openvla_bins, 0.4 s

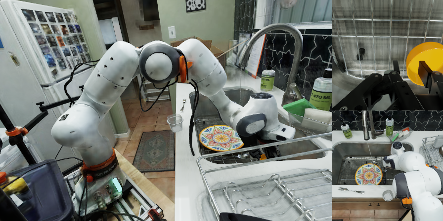R 469 234 725, 36 84 40, 6 -44 89, 35. Camera 659, -14 -89 -43

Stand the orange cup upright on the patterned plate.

132 135 132 128 128 128 100
